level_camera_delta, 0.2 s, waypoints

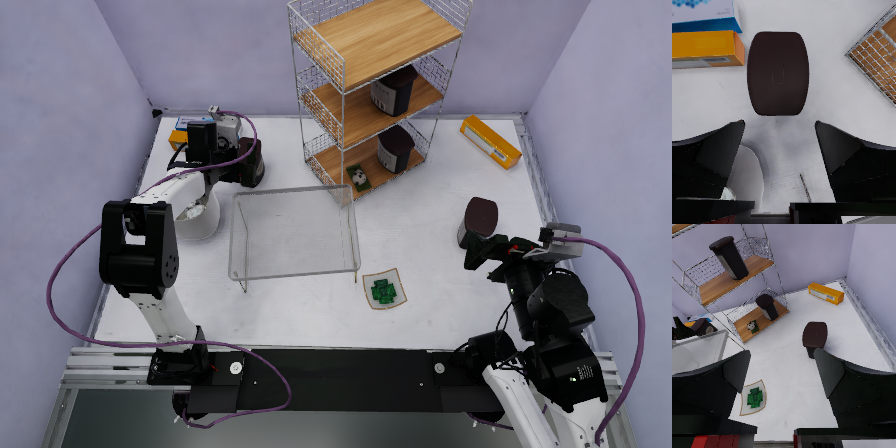R 283 653 337, -2 9 100, 96 27 -1, 91. L -271 829 637, 17 65 74, 98 -1 -22, 91. Camera 940, -1 87 49, 100 2 0

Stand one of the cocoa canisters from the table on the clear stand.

R500500500500500500500 L504507531504499500501
